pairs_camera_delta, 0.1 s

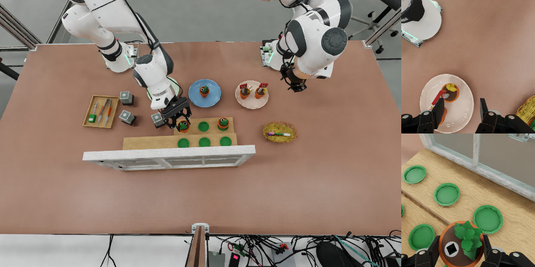R -84 -36 857, 35 69 63, -80 57 -18, 60. L 406 -238 812, 13 4 99, 53 84 -10, 54. Camera 935, -2 -33 -94

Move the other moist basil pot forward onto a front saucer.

R: position x=-9 y=-24 z=+26 rotation rx=-0.1 ry=-1.5 rz=-2.9 grip=-15 | L: position x=+0 y=+0 z=+0 grip=+1
